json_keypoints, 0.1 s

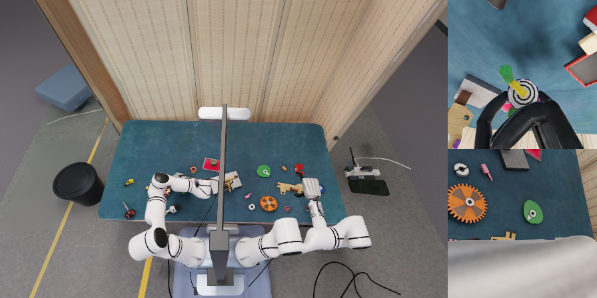R 337 -402 194, 48 58 -66, 84 -8 53, 105, tips -33 65 144, -39 158 146, -35 73 84, -48 74 69, -61 80 56. L 393 206 77, 36 -41 -84, 55 82 -16, 44, tips 30 87 120, 52 127 139, 44 73 82, 57 75 69, 70 80 55. Camera -156 -2 1303, 54 -1 -84, -1 -100 1
{"right": {"points": [279.6, -471.0, 273.4, 284.0, -396.6, 160.5, 389.2, -406.6, 227.2], "thumb": [-32.6, 64.6, 143.5], "index": [-38.7, 157.6, 146.1], "middle": [-34.9, 73.5, 83.9], "ring": [-47.6, 74.4, 69.1], "little": [-61.5, 80.5, 55.8]}, "left": {"points": [349.8, 254.7, 178.0, 410.5, 231.9, 72.1, 375.4, 179.8, 82.3], "thumb": [30.0, 87.2, 120.4], "index": [52.5, 127.2, 138.9], "middle": [44.4, 73.2, 82.3], "ring": [57.3, 75.1, 68.5], "little": [69.9, 80.4, 54.5]}}

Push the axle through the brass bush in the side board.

{"left": {"points": [325.3, 247.8, 175.2, 381.5, 218.5, 72.8, 373.3, 200.4, 75.4], "thumb": [30.0, 87.1, 120.5]}}
